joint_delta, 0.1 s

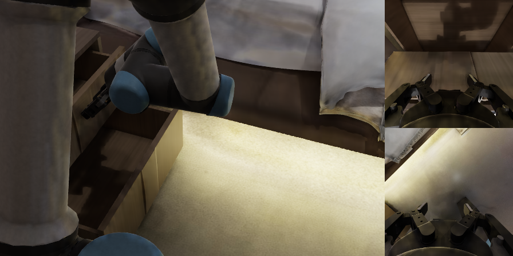R joints -203 -117 116 -90 -90 19, 329 -247 554, 0 0 -100, -67 -74 0, 85. L joints -175 -63 123 -154 -48 96, 474 587 279, 0 67 -75, -100 0 0, 85. Camera -233 75 965, 69 26 -67, 35 -94 0

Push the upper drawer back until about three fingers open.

L530516484475498539500
